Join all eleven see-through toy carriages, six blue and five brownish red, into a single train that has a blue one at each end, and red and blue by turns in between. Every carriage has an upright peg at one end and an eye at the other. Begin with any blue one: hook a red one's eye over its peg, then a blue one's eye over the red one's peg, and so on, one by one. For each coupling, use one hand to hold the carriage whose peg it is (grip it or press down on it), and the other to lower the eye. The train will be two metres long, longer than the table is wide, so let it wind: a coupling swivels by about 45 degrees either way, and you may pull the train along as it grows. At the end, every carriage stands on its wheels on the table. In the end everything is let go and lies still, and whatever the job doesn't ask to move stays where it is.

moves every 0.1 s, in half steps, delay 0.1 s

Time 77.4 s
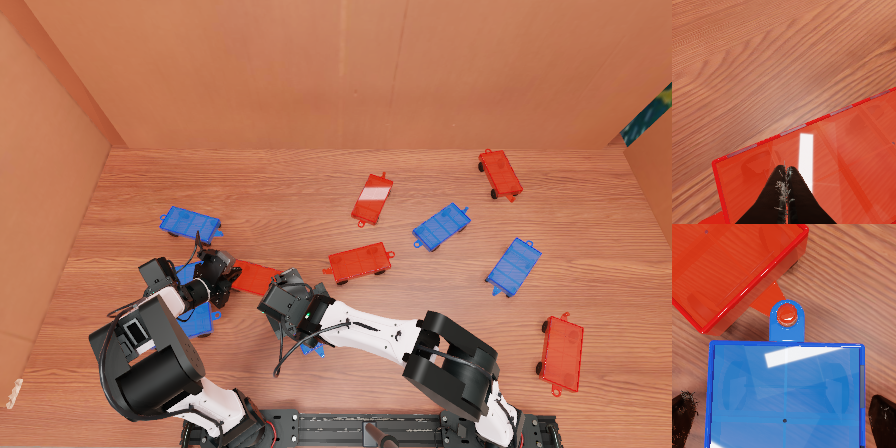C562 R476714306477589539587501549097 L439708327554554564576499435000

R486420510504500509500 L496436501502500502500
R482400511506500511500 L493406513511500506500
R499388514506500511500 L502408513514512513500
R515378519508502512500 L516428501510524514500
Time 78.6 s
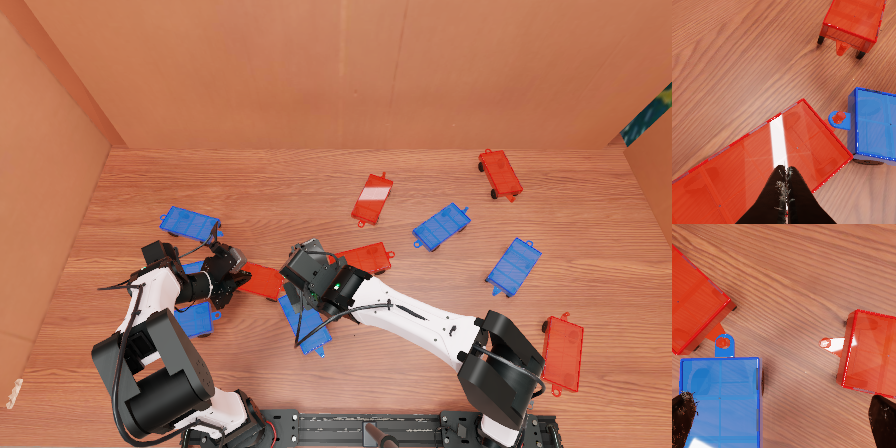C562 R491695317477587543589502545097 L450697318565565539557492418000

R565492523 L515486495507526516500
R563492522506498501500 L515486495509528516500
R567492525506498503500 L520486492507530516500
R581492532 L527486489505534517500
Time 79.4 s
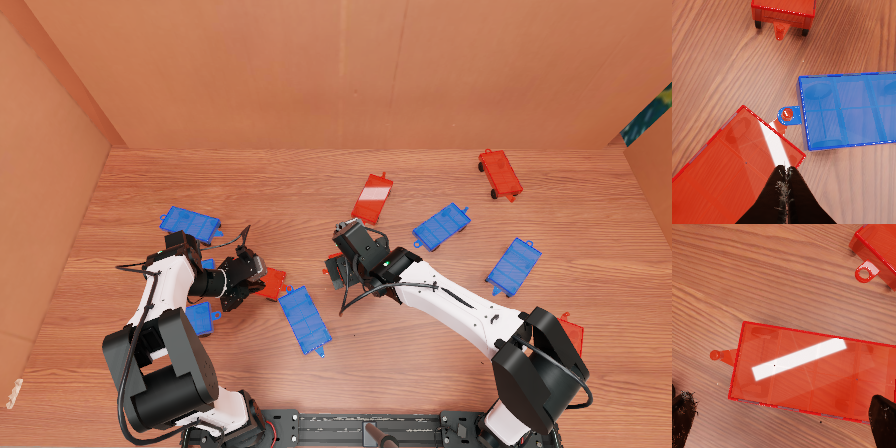C562 R512695330477586546591501542097 L459698312565574518534493406000

R561492520 L515484495508526514500
R558492517506496501500 L515482497510526514500
R561492520506496501500 L520482494509528516500
R574492528506498503500 L527482487509532516500
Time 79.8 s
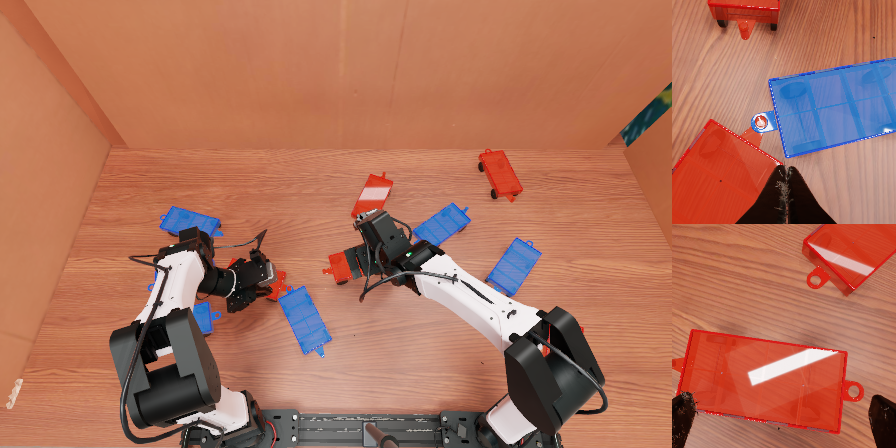C562 R521695335478585549592501540097 L462698309563577509524492403000

R557492519506498501500 L518480493510524514500
R556492517506496503500 L515478495513524515500
R559494519506496503500 L518476493513528515500
R572492526506496503500 L525474488513532515500
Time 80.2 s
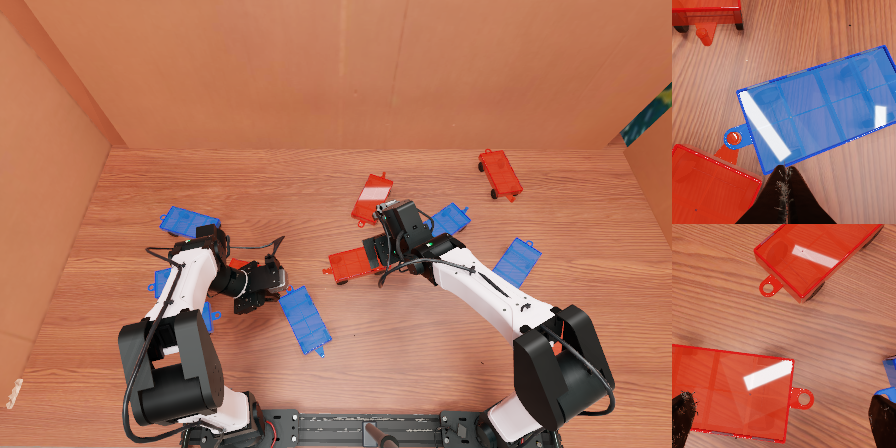C562 R533695342479583551593501537097 L467699305558581498509491401000

R556494517504496501500 L517476495512524512500
R552494516504494501500 L517476497514524513500
R555494523506494503500 L520476494513528515500
R567494531507496503500 L525476488513532515500
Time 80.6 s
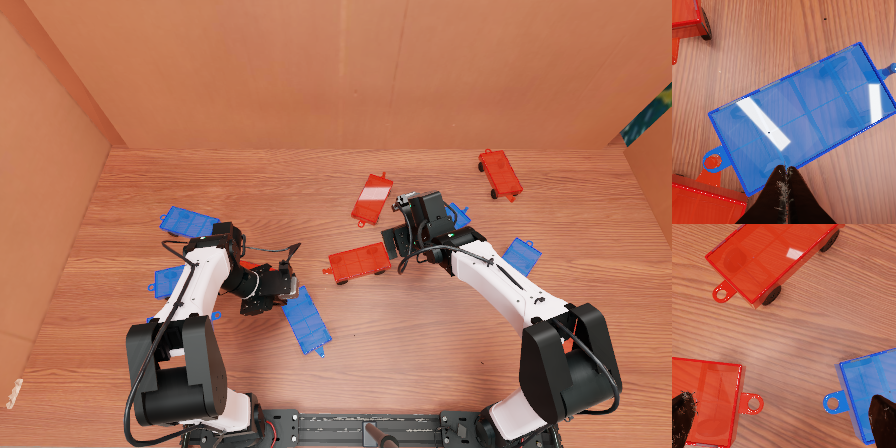C562 R542694347479583552593501536097 L471699302554584492499491400000

R550496524506496503500 L517476495514524511500
R545500523504496501500 L517476497514524511500
R549500532504496503500 L520476494514528513500
R563498543506498503500 L527476489516532513500
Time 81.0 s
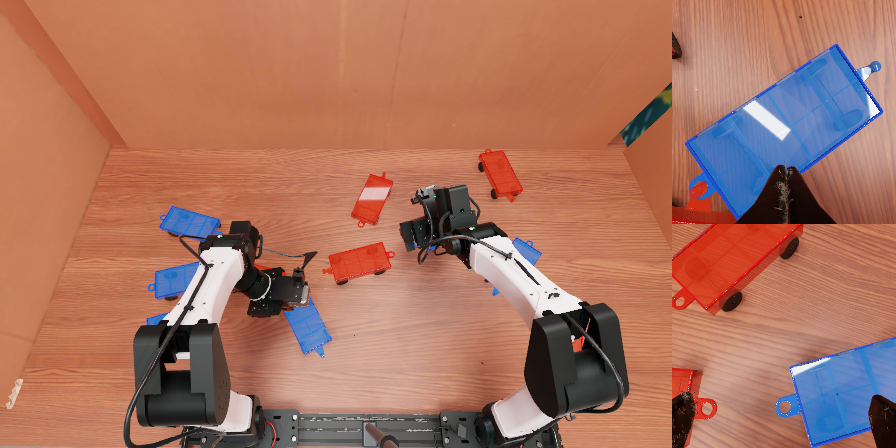C562 R553694351480581554594501534097 L475699299547587485486491401000

R549496534506496503500 L517476495514524511500
R545496533506494501500 L513486496515520509500
R548496538507494503500 L513498496515520509500
R563496545507496503500 L520506494513524509500
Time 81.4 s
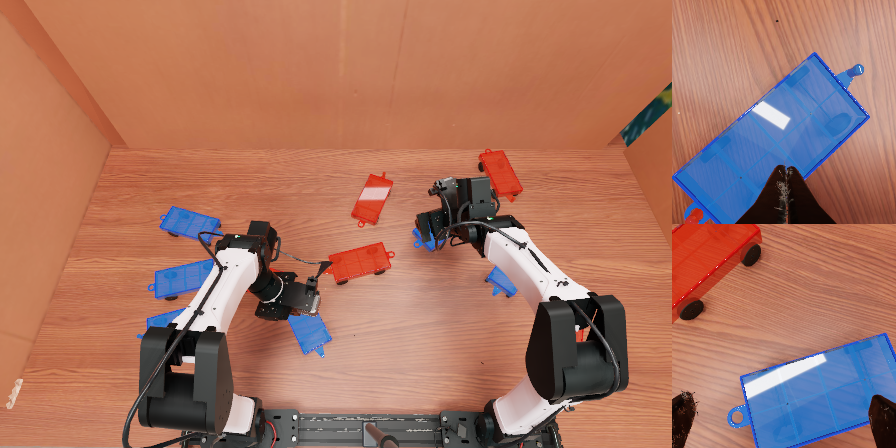C562 R563694357480580556594501533097 L479699297540590482475492404000

R549498532506498503500 L512504492509518506500
R545498533506496501500 L507510495508512500500
R550496538506496501500 L506516501509510494500
R563496545506496503500 L508520500509510487500
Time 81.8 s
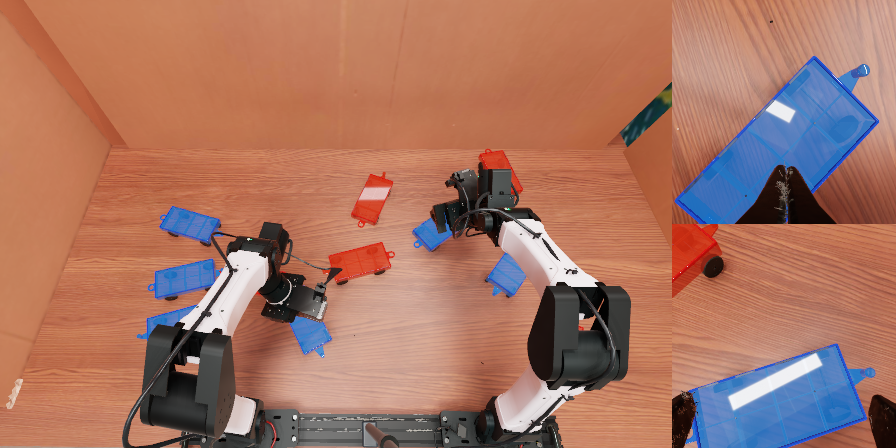C562 R573694364481579559595500531097 L481702297537591482468495405000

R549500530 L509512498504508489500
R546502527504496503500 L509504494502506490500
R549500532504496503500 L509498496501504492500
R560500540506496503500 L507496495501504492500
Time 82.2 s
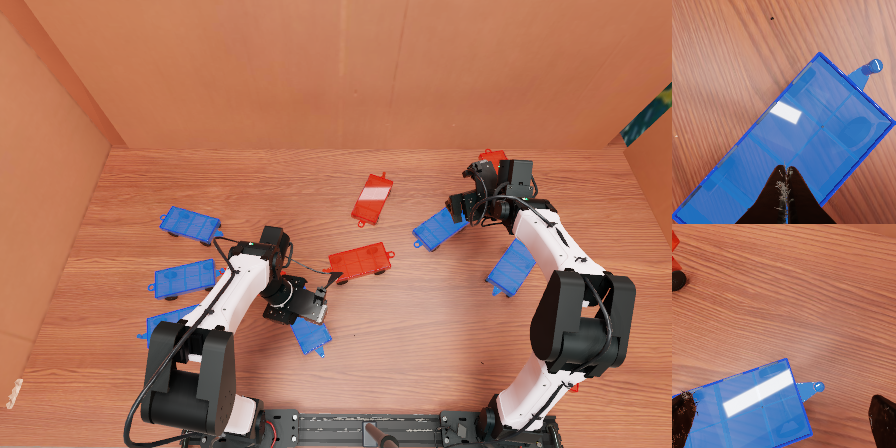C562 R583693370481577561596500529097 L482704297538591483465497406000

R550502528 L507494497501504492500
R548504527504498503500 L507494497501504494500
R549502532 L507494497501504494500
R562500540506498503500 L505494497501504494500
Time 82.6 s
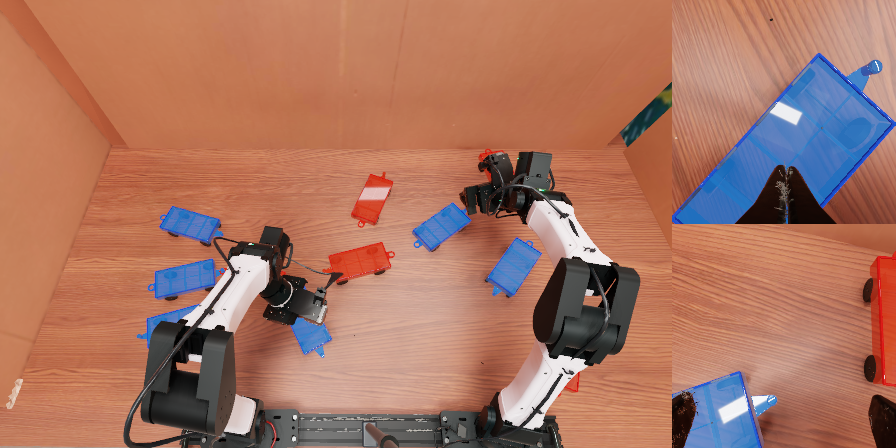C562 R594693377482576563596500528097 L482704297538591483465498406000

R550502528 L505494497501504494500
R548502527 L507494497501502494500
R551502532504496503500 L507494497501502494500
R563500543506498503500 L505494497501502494500
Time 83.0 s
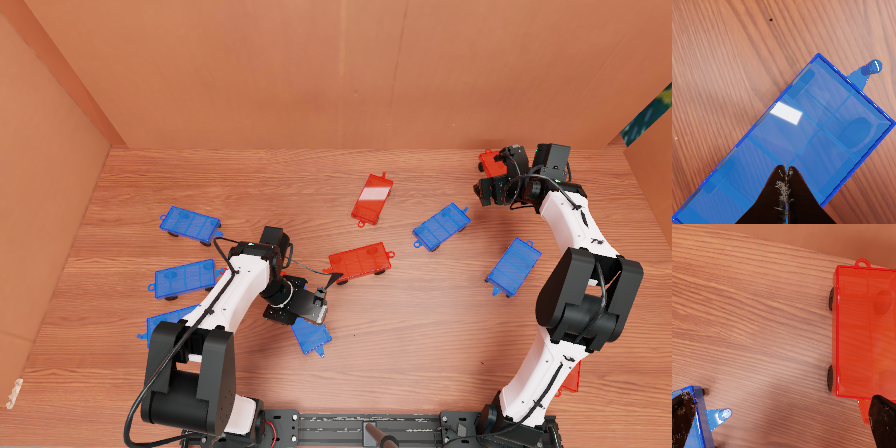C562 R603693382483575564596500526097 L482704297538591483465498407000

R550504528 L505494497501502494500
R550506528504498503500 L507494497501502494500
R551504532506498503500 L507494497501502494500
R556502539506498503500 L505494497501502494500
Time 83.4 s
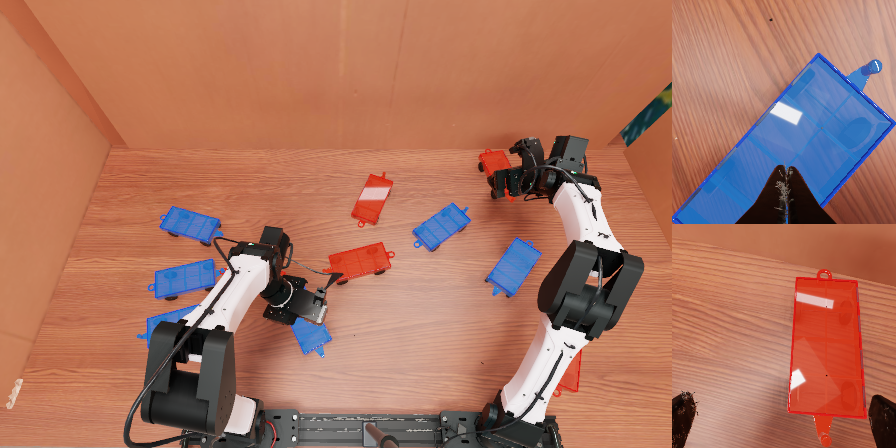C562 R614692389484573566597499525097 L482704297538591483465498407000

R548506525 L505494497501502494500
R527522519502498502500 L505494497501502494500
R506534513502498502500 L505494497501502494500
R496540511502500502500 L507494497501502494500
